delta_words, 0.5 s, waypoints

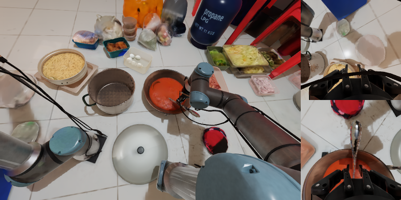R 278 670 351, 0 100 1, -75 1 -66, 37. L -692 521 453, 27 96 -10, -92 29 27, 36. Camera 773, 10 88 46, 99 -12 0

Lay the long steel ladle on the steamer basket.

R down 27 near 1 close 12 L tipaway 0 close 1
